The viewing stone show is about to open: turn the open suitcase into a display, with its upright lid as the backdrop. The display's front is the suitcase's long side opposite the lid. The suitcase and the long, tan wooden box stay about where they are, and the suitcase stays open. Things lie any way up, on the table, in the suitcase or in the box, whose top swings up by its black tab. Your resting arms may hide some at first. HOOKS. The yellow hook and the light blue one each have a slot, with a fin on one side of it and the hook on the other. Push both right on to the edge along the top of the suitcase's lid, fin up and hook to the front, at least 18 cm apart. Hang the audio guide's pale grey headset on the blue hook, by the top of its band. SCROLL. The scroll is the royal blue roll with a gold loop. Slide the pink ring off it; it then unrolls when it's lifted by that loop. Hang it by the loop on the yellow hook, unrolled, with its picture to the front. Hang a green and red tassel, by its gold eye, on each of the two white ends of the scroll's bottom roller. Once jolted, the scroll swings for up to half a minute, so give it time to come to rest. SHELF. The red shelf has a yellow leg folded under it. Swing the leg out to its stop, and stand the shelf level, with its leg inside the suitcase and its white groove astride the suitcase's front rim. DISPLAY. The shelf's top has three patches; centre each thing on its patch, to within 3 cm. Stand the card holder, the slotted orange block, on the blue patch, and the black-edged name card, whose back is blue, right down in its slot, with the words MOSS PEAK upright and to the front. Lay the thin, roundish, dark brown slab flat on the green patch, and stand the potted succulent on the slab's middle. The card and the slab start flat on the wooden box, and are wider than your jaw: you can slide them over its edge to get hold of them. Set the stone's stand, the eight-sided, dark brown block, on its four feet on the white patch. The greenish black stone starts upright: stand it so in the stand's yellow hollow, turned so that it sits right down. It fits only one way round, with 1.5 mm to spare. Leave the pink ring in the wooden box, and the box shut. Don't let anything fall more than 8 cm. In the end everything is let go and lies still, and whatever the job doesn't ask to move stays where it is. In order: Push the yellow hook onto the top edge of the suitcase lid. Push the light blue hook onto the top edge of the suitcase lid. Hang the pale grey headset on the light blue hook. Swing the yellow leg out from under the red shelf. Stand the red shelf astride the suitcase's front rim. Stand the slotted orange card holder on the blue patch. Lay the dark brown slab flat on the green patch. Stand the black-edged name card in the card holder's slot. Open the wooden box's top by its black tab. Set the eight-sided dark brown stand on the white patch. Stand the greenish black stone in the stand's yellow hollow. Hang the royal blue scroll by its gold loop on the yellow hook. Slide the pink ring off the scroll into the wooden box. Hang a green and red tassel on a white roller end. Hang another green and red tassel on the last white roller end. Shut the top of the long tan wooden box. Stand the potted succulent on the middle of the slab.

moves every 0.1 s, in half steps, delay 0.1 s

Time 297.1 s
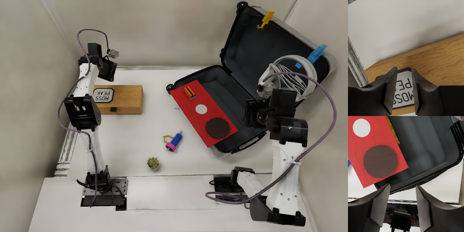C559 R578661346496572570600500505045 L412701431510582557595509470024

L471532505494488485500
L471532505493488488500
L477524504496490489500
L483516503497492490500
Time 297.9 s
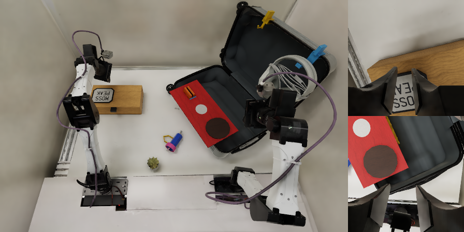C559 R578661346496572570600500505045 L405705433509582557598505478024

L493518495495496491500
L498514497495498491500
L500514496495498491500
L501514497495498491500
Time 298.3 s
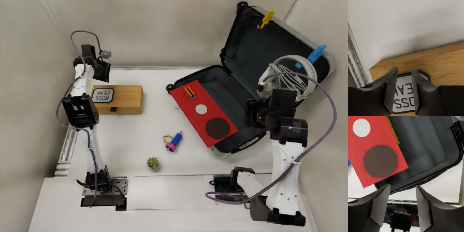C559 R578661346496572570600500505045 L404706433508582556598504480024

L500514496495498491500
L500514496496500493500
L500510496
L500504496
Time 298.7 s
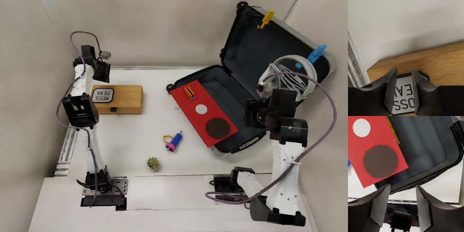C559 R578661346496572570600500505045 L404707433511583555598501480024

hold
hold
hold
hold
